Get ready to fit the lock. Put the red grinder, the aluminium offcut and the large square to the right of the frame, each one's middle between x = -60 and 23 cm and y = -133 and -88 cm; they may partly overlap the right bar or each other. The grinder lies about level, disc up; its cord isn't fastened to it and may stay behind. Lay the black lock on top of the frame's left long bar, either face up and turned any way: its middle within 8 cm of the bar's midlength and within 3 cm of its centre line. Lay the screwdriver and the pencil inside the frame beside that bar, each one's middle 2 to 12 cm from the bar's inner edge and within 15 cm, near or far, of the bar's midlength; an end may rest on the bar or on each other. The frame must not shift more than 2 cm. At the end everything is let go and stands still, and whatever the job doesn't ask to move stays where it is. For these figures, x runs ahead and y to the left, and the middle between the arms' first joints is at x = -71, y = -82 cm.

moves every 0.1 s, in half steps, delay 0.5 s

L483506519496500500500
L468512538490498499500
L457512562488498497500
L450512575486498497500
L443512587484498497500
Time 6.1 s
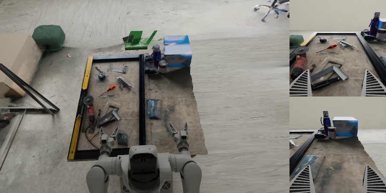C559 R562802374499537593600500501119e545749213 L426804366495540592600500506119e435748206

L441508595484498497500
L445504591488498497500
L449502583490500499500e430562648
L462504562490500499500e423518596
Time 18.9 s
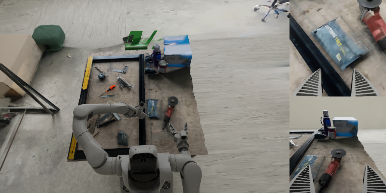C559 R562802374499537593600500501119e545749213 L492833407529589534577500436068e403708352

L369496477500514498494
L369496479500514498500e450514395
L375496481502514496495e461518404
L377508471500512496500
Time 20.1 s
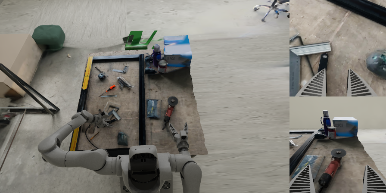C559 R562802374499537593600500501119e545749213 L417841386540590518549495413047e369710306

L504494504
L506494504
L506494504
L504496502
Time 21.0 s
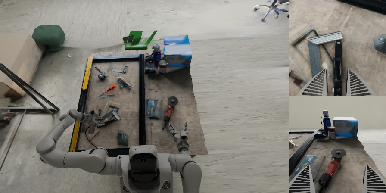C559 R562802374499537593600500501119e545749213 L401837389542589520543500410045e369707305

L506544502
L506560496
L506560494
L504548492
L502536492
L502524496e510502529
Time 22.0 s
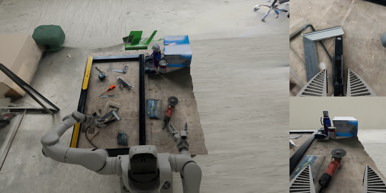C559 R562802374499537593600500501119e545749213 L403848390542588520542500409045e372709315

L500502500500500500495
L500502502500500500491
L500502500500500500491
L502502500500500500491
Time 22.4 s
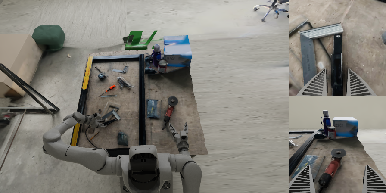C559 R562802374499537593600500501119e545749213 L403851390542589519542500409045e373709319

L500500500500500500491
L500500500500500500491
L500500500500500500491
L500500500500500500495
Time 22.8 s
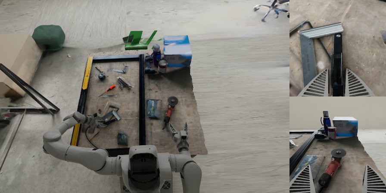C559 R562802374499537593600500501119e545749213 L403851390542589519542500409034e373709319

L500500500500500500495
L500474500500500500495
L500446500500500500506
L496434504
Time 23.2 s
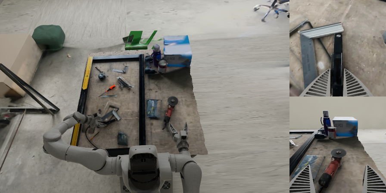C559 R562802374499537593600500501119e545749213 L403851390542589520542500409026e373709319

L496434508
L496460508
L496484508
L496500500
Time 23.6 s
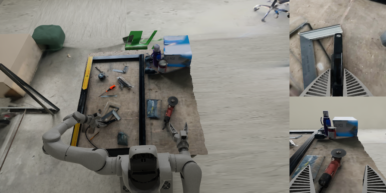C559 R562802374499537593600500501119e545749213 L404849389543588519542499409026e373708317

L496502496
L496502498
L496502498
hold
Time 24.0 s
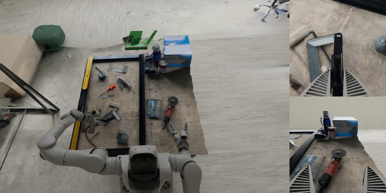C559 R562802374499537593600500501119e545749213 L404839390543588520542500409026e371705309

hold
L477500515500488500500
L458496530500476500500
L435492554502460498500
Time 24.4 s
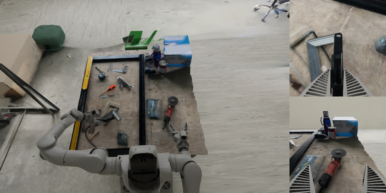C559 R562802374499537593600500501119e545749213 L403839390542588520542500409026e370705309

L420490566502450498500
L404494571502444498500
L400494575502442498500
L396498574500442500500
L398502572500442500500
L398506570500442500500
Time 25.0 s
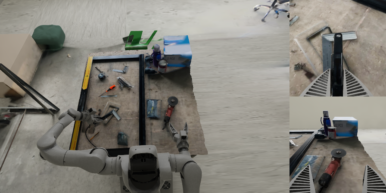C559 R562802374499537593600500501119e545749213 L394838398538588528559500419026e371705310

L398508568500442500500
L398508568500444500500
L398510568500444500500
L411512559498450502500
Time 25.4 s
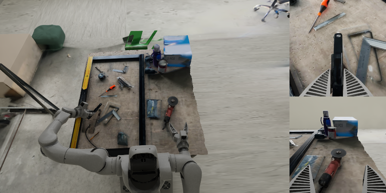C559 R562802374499537593600500501119e545749213 L373835414524587543587500450026e372705315

L425514550498456502500
L450520535498470500500
L469528522498482500500
L489536509500492500500
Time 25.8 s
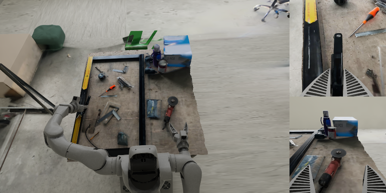C559 R562802374499537593600500501119e545749213 L352834430506586551599500490026e377707326

L502538504e511534513
L502528504
L500520502
L502510504
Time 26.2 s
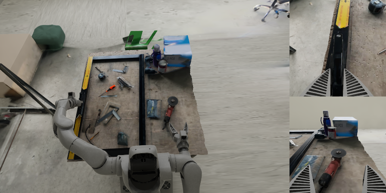C559 R562802374499537593600500501119e545749213 L338836440491586550599500517026e385713339

L504500508
L504498506502500498515
L504498506502500498515
L502498506502498500510
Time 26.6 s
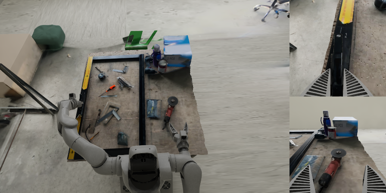C559 R562802374499537593600500501119e545749213 L337843439490586550598500519026e388719342

L502496508
L502496506
L500496504
L500498504
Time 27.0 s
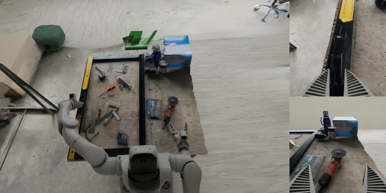C559 R562802374499537593600500501119e545749213 L337843439490586550598500519034e389720342

hold
hold
hold
hold
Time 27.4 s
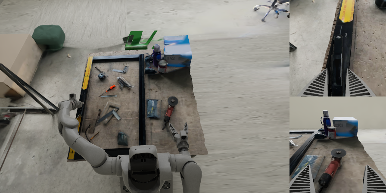C559 R562802374499537593600500501119e545749213 L337844440490586550598500519039e389720342

L504476492
L505452484
L506448466494506502500
L513460451490512501500
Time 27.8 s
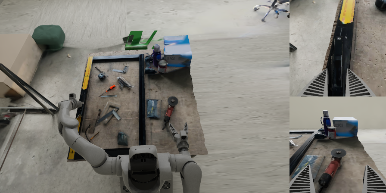C559 R562802374499537593600500501119e545749213 L337843440490586550598500520039e388719342

L530480428484518503500
L541492406480524505500
L554498393478530505495e460468426
L558496387476532505495e462476424
L563502377474530503494
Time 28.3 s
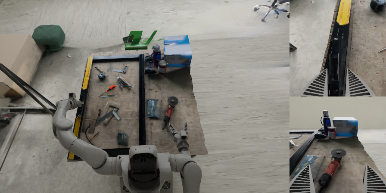C559 R562802374499537593600500501119e545749213 L340836436491587549599500517039e383711335

L561502377474532505500
L561500379474532505495
L563498383474532505500
L563500383474532505495
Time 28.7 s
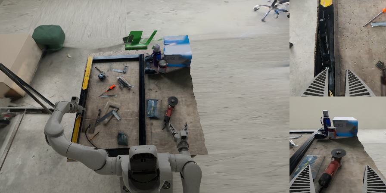C559 R562802374499537593600500501119e545749213 L349836417496593537600505497036e376704324

L563500383474532505500
L556500391476530505500
L552500399478528505500
L538498424484522505500
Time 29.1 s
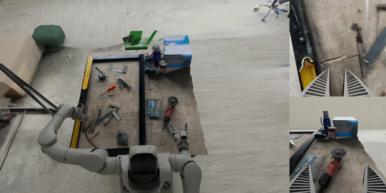C559 R562802374499537593600500501119e545749213 L362837393499598519596506473030e372702312

L527498443488516503500
L510498470494508504500e504488502
L499498490e504486504
L495492512
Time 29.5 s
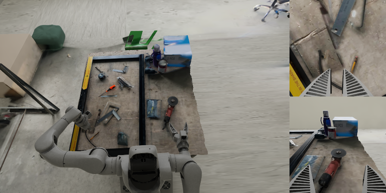C559 R562802374499537593600500501119e545749213 L375839369498600501588502452026e370702306

L496498506
hold
hold
hold
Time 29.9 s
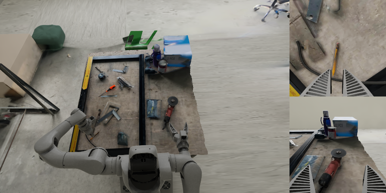C559 R562802374499537593600500501119e545749213 L380839359496600493583499444026e370702305

hold
L498518500
L498536498
L498552492
L499558490498502500500
L499550490
L501540490
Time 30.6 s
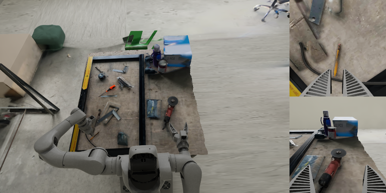C559 R562802374499537593600500501119e545749213 L380839360496600494583500444026e370701306

L502528494e509496525
L502520494e509494521
L498508500
hold
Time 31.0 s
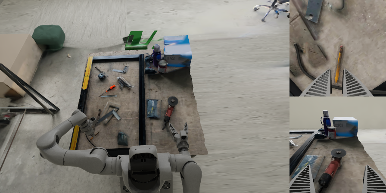C559 R562802374499537593600500501119e545749213 L379848360495600494582501443026e371702310

L500502494498500498495
L500502494500500498495
L498500498500500500492
L502500500500500500492
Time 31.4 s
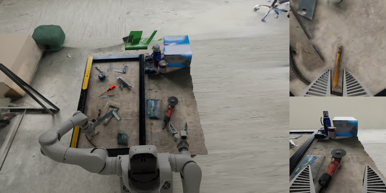C559 R562802374499537593600500501119e545749213 L379853360496600494582500443026e372703314

L500500500500500500492
L500500496500500500494
L500500496500500500495
L500500498500500500495
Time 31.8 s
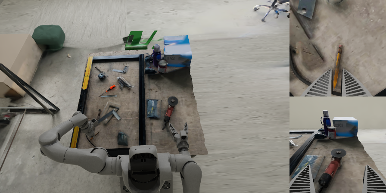C559 R562802374499537593600500501119e545749213 L379853359496600494582500443019e372703314

L498500500500500500495
L498500500500500500495
L498500500500500502495
L498500500500500500506
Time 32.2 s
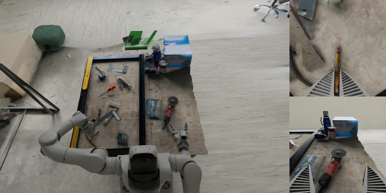C559 R562802374499537593600500501119e545749213 L379853359496600494582500443007e372703314

hold
hold
hold
hold
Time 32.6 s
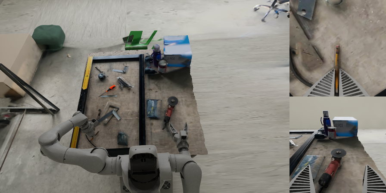C559 R562802374499537593600500501119e545749213 L379853359496600494582500443006e372703314

L497500514500494500500
L493498526500490500500
L495500516498476500500
L500502504498464500500
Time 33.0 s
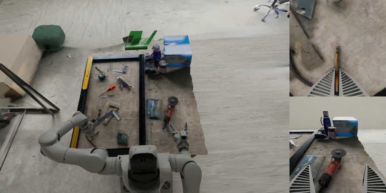C559 R562802374499537593600500501119e545749213 L379853359496600494582499443006e372703314

L496502494496458502500
L494502492496456502500e507498514
L494500494498456502500
L496492508500458500500
L497474516500470500500
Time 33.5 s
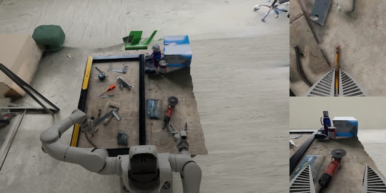C559 R562802374499537593600500501119e545749213 L379852364498600495589500454006e373702317

L493464514500482500500
L497452516500492500500
L499448518e512462507
L501468510e511468511
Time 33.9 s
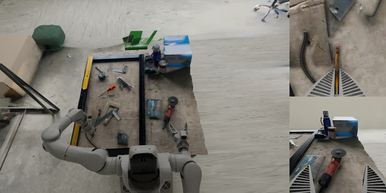C559 R562802374499537593600500501119e545749213 L378852363499600492599500483006e374703319

L503480520
L508494508
L508498500
L508498500
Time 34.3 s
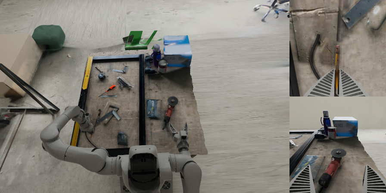C559 R562802374499537593600500501119e545749213 L376846365499600492600500495006e374701318

L508500500
L504500500
hold
hold
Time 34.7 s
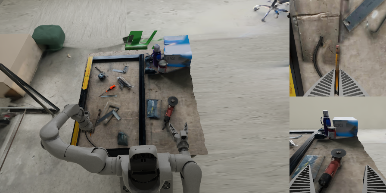C559 R562802374499537593600500501119e545749213 L376842367499600493600501495006e375697319

hold
L499496524504498498500
L493494550508496498500
L485490589514494501500
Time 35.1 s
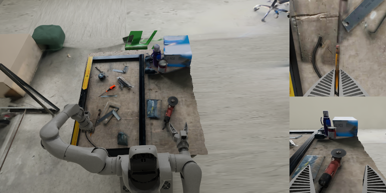C559 R562802374499537593600500501119e545749213 L377842368499600493600500495006e376697320

L480488609516492503500
L481490623518490503500
L479492627518488503500
L479496629518488503500
L479500629518490503500
L481504621518492501500e535540552
